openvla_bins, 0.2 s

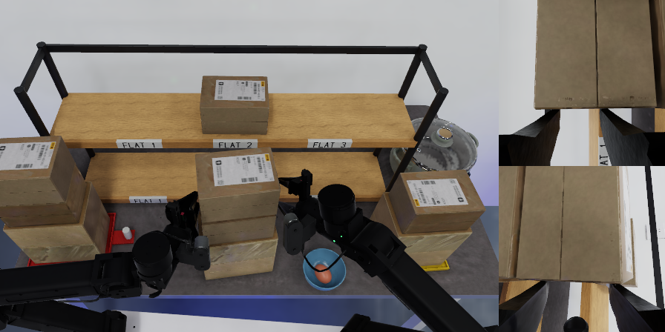R 71 58 873, -60 -36 72, -4 -88 -47, 59. L -116 75 845, 33 -70 64, -1 67 74, 38. Camera 1084, 2 -61 -79

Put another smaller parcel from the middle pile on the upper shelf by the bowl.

129 124 123 128 128 129 166 128 124 123 128 129 128 106
